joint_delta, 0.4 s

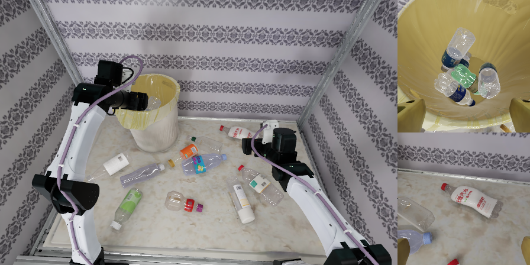R joints 6 77 60 -11 0 0, 422 -248 245, 87 12 -48, 14 -99 1, 92. L joints -7 115 138 -66 0 -2, 509 233 346, 72 -7 -69, -11 -99 0, 73. Camera -65 -26 848, 65 1 -76, 3 -100 1

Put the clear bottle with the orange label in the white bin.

R500500500500500500501 L470415363486497546501
